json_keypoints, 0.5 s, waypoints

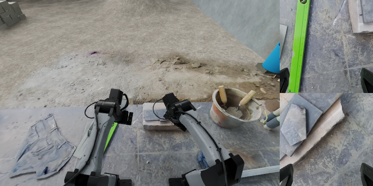R 291 -171 217, 27 -28 -92, -70 -72 1, 91. L 295 155 254, 32 -5 -95, -17 -98 0, 98. Camera -46 44 868, 66 0 -75, -2 -100 -2
{"right": {"points": [258.5, -137.3, 327.8, 329.9, -131.5, 216.7, 252.7, -211.1, 218.2]}, "left": {"points": [256.9, 162.0, 367.5, 284.4, 97.2, 253.7, 305.0, 213.6, 253.8]}}

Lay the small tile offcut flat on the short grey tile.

{"right": {"points": [257.1, -137.7, 331.9, 330.0, -131.8, 221.8, 252.8, -211.2, 222.1]}, "left": {"points": [256.7, 162.0, 367.4, 284.2, 97.2, 253.7, 304.9, 213.6, 253.8]}}
